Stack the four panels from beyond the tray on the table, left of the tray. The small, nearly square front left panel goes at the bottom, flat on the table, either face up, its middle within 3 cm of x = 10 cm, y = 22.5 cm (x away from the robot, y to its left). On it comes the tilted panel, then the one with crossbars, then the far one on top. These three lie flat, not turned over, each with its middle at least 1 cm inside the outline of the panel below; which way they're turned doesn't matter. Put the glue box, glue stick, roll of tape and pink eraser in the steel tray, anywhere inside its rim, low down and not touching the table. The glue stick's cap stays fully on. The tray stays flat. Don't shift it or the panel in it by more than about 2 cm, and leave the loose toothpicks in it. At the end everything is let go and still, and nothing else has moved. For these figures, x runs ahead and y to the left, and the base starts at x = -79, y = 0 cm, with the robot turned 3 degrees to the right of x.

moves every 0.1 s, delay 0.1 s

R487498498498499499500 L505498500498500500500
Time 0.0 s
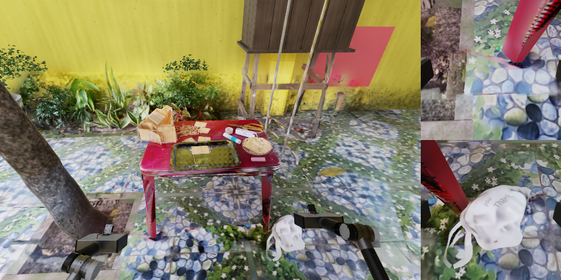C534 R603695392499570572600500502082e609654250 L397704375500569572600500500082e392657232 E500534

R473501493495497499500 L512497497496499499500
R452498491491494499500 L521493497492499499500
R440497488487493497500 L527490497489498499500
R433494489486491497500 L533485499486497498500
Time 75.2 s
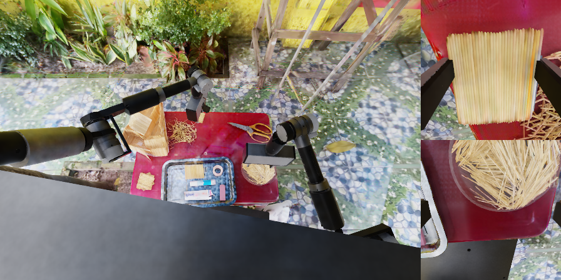C566 R545690305500600501600500493082e587646232 L485712374500600500469500405053e420620313 E510566

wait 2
L497500489
L494499478
L488499459
L484498447
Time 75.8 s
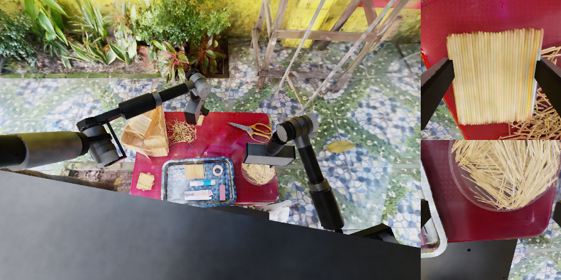C566 R545690305500600501600500493082e587646232 L483711367500600500470500405053e415624310 E510566

L483499442
L483498440e470529457
L483498439e474527453
L484499438
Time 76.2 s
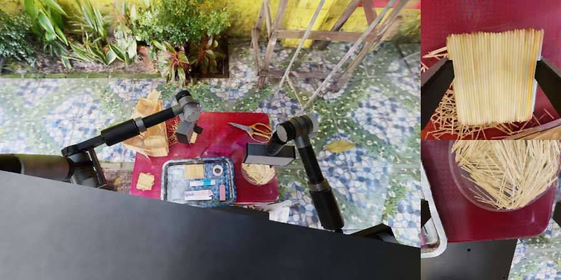C566 R545690305500600501600500493082e587646232 L476709343500600501469501405053e401636295 E510566

L479499440
L475499442
L467500447e469513449
L461501452e466509446
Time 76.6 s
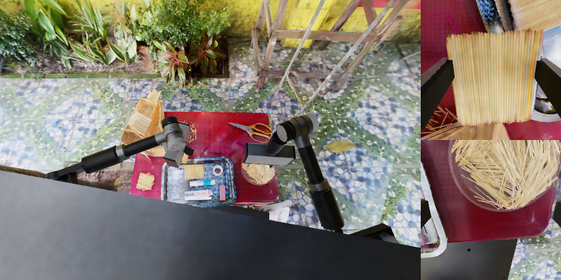C566 R545690305500600501600500493082e587646232 L466708319500600501469501405052e387642277 E510566

L453503458
L448503464
L444504471
L444506474e449483465
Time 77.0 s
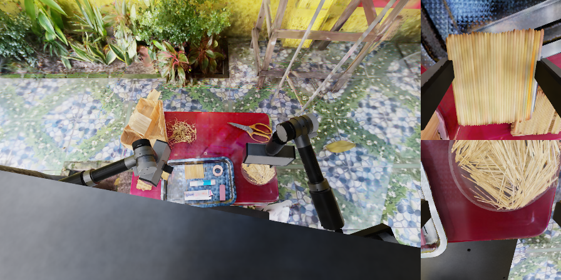C566 R545690305500600501600500493082e587646232 L446709303500600501470501405052e369642259 E510566

L458513481e465486472
L473519487
L487516494
L496511499
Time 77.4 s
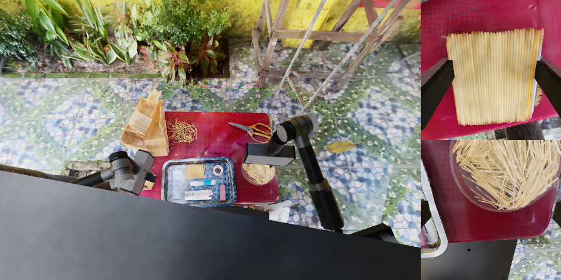C566 R545690305500600501600500493082e587646232 L432714296500600500470501405052e355637250 E510566

L500506500500500500514
L500503500500500500512
hold
hold
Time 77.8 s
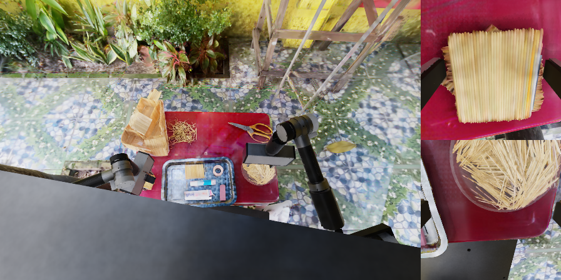C566 R545690305500600501600500493082e587646232 L431717296500600500470500405065e355637249 E510566

hold
hold
L500487501500500500518
L502474502500500500518
L510463513501500500504
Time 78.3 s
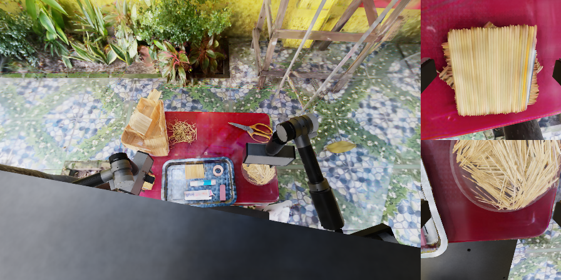C566 R545690305500600501600500493082e587645232 L431714296499600500469500405080e355636250 E510566

L517455523
R500498499 L516462521
R500498499 L512473518e515493512
L507487509e511499503
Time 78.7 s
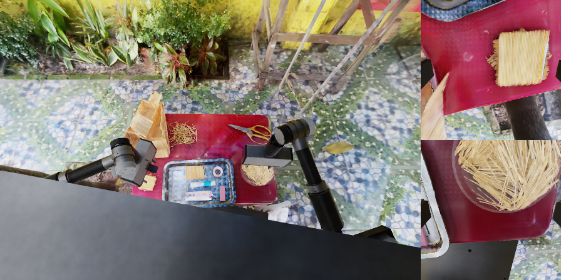C565 R548696313499600501600501492082e590648238 L440705311499600501469501405082e363640266 E510566

L503496503
hold
hold
hold
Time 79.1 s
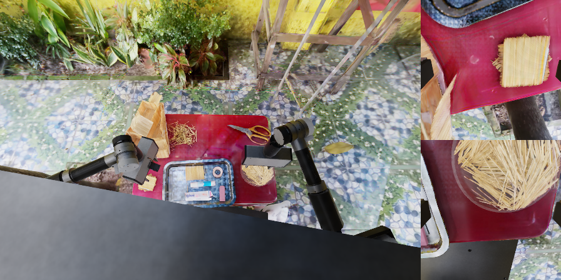C565 R547694309500600501600501494082e590645235 L440701307500600501471501404082e364638260 E510566

hold
hold
hold
hold
